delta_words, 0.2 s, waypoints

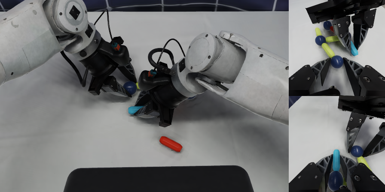R -23 832 401, -61 79 -2, -4 0 100, 18. L -53 831 458, 52 83 -19, -35 0 -94, 34. Camera 854, -2 89 46, 100 2 0

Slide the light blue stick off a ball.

R up 1 near 2 ccw 6 close 13 L right 0 tipaway 0 close 12
